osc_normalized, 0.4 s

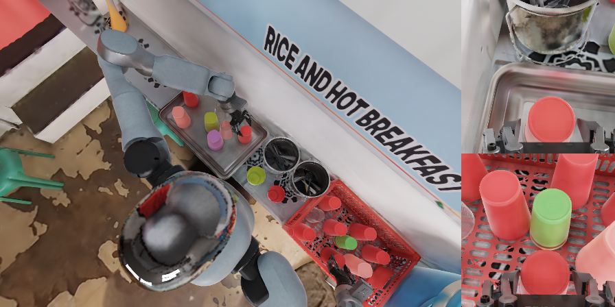R 213 -500 104, 47 5 -88, 10 -99 0, 59. L 365 157 99, 5 -46 -89, -99 -11 0, 65. Camera 67 -34 1142, 16 16 -98, 69 -73 -1

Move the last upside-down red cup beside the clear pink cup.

[0.000, 0.001, 0.050, 0.000, 0.000, 0.000, -0.21, -0.007, 0.024, 0.018, -0.005, 0.000, 0.001, -0.34]
